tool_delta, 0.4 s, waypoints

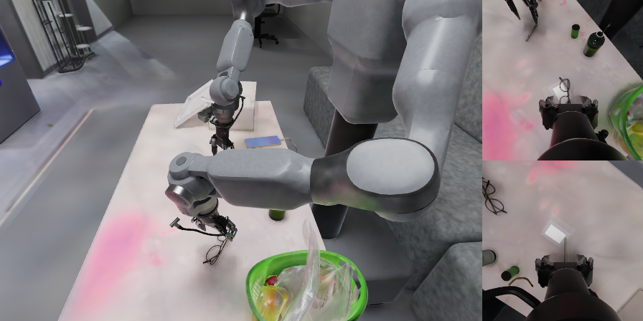R -74 652 839, -6 100 -4, -65 -1 76, 85. L -64 641 487, 12 96 25, 91 0 -43, 85. Camera 713, 0 61 80, 100 0 0

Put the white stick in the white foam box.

R502502509501500500477 L499504510501501500476
